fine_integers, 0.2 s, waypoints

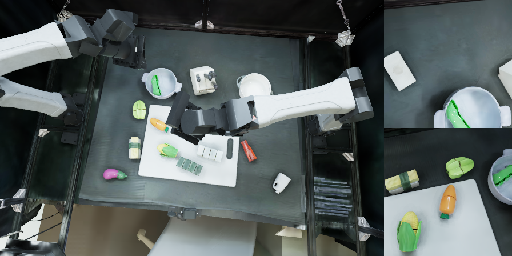R -47 24 136, 19 63 -75, 96 -29 -1, 55. L 162 207 138, 40 -32 -86, -28 -93 23, 55. Camera -199 12 827, 21 0 -98, 4 -100 1
-4667,2441,13604,-20949,-15463,-7792,5479,16240,20749,13790,27607,-3193,6471,5505

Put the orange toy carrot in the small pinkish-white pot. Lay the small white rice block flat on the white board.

-5311,5753,10018,-21765,-14387,-8316,5559,19905,22769,10089,29017,1020,5925,5528
